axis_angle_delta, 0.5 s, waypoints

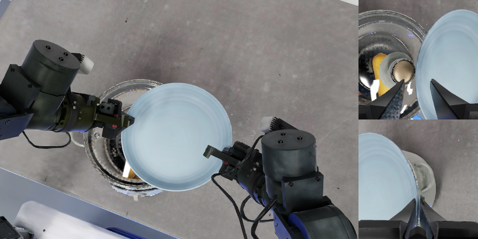R 313 -76 249, 35 46 -82, -2 -87 -50, 3. L 307 119 259, 32 -48 -82, -1 -86 50, 31. Camera 204 -27 806, 24 9 -97, 33 -94 0

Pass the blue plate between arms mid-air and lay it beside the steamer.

right position: 0.0 0.0 0.0; rotation: 0.45 0.81 0.37 0.1; gripper: 0.0
left position: 0.7 -0.6 -1.3; rotation: 0.31 -0.73 0.60 0.9; gripper: 3.0
